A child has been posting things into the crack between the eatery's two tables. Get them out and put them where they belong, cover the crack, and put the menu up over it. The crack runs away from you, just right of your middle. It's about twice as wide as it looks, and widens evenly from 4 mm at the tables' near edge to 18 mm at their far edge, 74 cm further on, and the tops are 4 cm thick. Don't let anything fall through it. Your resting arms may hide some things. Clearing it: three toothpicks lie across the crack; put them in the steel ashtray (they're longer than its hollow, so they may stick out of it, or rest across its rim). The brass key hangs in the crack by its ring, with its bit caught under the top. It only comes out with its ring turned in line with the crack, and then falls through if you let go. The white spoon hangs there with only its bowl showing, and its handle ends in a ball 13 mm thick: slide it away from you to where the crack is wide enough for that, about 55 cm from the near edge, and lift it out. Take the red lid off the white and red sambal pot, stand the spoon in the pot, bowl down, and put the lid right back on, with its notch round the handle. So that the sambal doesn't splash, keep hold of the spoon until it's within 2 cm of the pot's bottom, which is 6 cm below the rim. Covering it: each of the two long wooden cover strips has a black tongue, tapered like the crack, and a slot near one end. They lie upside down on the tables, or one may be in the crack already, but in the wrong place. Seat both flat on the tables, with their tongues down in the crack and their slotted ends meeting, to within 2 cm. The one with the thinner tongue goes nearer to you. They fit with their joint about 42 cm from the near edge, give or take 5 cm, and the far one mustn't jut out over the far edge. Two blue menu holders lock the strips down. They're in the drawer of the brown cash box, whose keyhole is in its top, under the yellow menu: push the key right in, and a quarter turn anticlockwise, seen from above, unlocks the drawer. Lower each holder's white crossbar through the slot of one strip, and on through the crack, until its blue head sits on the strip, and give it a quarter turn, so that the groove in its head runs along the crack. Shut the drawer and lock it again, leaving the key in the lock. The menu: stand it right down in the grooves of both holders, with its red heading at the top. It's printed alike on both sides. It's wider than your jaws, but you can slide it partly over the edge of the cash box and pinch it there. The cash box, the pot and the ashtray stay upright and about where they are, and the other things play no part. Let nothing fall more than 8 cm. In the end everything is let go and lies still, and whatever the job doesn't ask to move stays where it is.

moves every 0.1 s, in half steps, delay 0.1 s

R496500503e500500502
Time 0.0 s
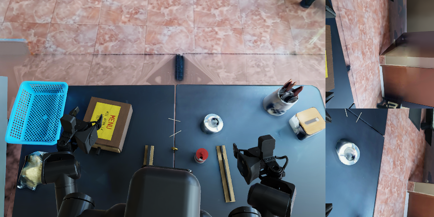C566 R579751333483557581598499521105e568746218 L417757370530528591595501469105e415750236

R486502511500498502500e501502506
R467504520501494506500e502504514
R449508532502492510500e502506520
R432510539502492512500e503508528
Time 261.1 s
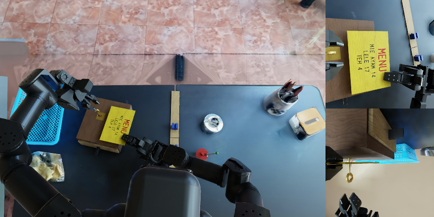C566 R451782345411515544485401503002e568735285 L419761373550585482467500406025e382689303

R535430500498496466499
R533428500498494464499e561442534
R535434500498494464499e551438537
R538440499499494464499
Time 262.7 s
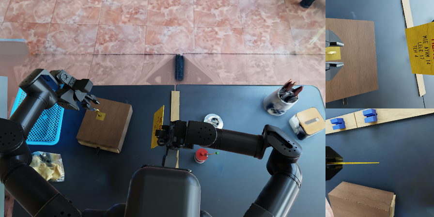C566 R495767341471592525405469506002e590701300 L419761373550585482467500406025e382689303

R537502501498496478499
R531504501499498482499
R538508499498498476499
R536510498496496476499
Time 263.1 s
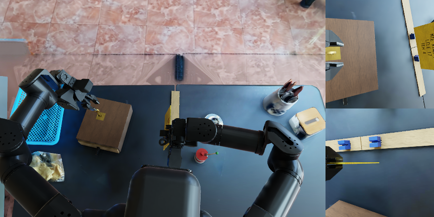C566 R504768340488597523401486504002e590697302 L419761373550585482467500406025e382689303

R522506500498498486499
R516510501498500490499
R513514502499500492499
R510516500499498494499
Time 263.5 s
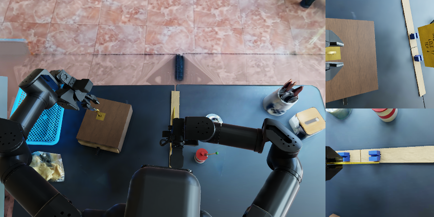C566 R508771340496598521400495503002e588696303 L419761373550585482467500406025e382689303

R508514501501498494499
R508512501
R506510501499500496499
R508512501
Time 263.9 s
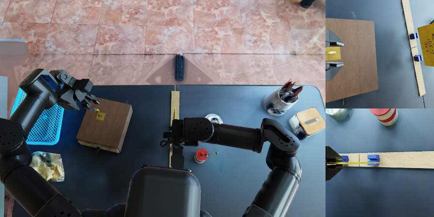C566 R509772340498598521400498502002e588696303 L419761373550585482467500406025e382689303

R508512501499500494499
R506510499e495494505
R502506500
hold
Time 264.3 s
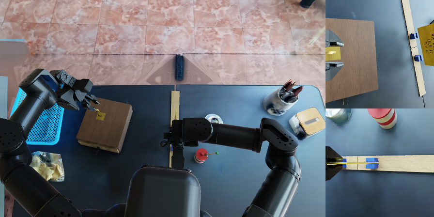C566 R511774340501598521400500502002e587696303 L419761373550585482467500406025e382689303

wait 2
R498502500
R500504498
R499508496
R499510494500502502499
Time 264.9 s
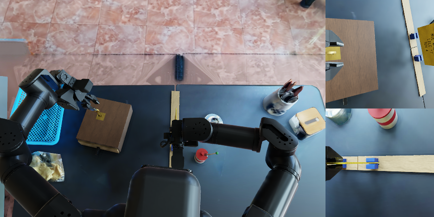C566 R510774340501598521400500502002e587696304 L419761373550585482467500406026e382689303

R499510494
R501510494
R501512496
R501510496
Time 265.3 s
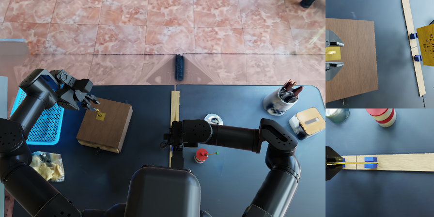C566 R510776339500598521400499503002e587697303 L419761373550585482467500406026e382689303

R502510498
R500512500
R502510500
R500510498
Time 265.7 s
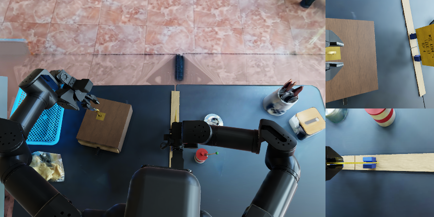C566 R510778339500598521400499503002e587698303 L419761373550585482467500406026e382689303

R500510500
R500508498
R502510498
R502512500
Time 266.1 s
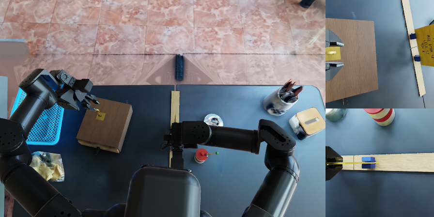C566 R510779339500598521400499503002e587698303 L419761373550585482467500406026e382689303

R500512498
R500512498
R500510498
R502510500
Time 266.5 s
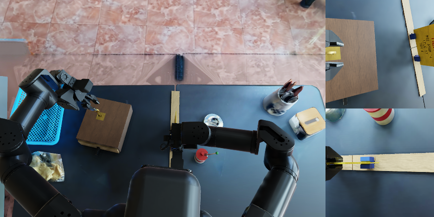C566 R510781339500598521400499503002e586699303 L419761373550585482467500406026e382689303

R500510500
R500508498
R500506498
hold
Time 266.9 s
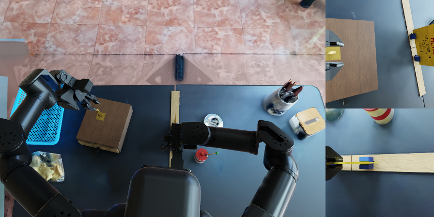C566 R510782339500598521400499503002e586699303 L419761373550585482467500406026e382689303

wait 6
R500502500
R500504500
R500506500
R500508500
R500500500
hold
R500498500
R502496500
R502496498
R502496500
R500496500
hold
R500496500500500500529
R500496500500500500529
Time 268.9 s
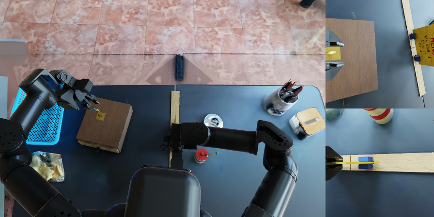C566 R510782339500598521400499503007e586700303 L419761373550585482467500406026e382689303

R500496500500500500522
R500496500500500500506
R500496502
R500496502
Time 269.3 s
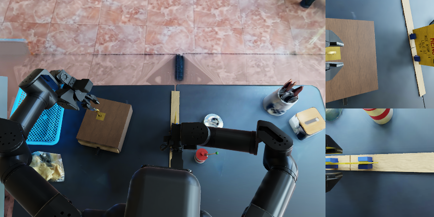C566 R510782339500598521400499503028e586699303 L419761373550585482467500406026e382689303

R500496502
R500496502
R500496502
R500484498
R501472494
R499438482
R499412470
R493410463
